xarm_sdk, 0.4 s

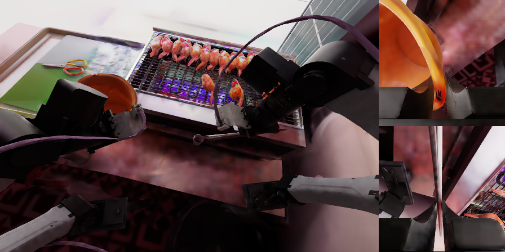R 180 -202 309, -2 17 -99, 100 5 -1, 8. L 220 238 288, 47 -12 -87, -86 -28 -43, 15. Camera 32 25 702, 42 -9 -90, -10 -99 5
right.set_servo_cartesian([179.9, -201.6, 309.1, -179.4, -9.9, 92.7])
right.set_gripper_position(79)
left.set_servo_cartesian([220.5, 238.2, 288.3, -153.9, -13.8, -78.4])
left.set_gripper_position(151)

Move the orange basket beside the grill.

right.set_servo_cartesian([179.8, -201.5, 309.0, -179.4, -9.9, 92.8])
right.set_gripper_position(0)
left.set_servo_cartesian([162.4, 204.7, 275.5, -153.8, -12.2, -78.3])
left.set_gripper_position(0)
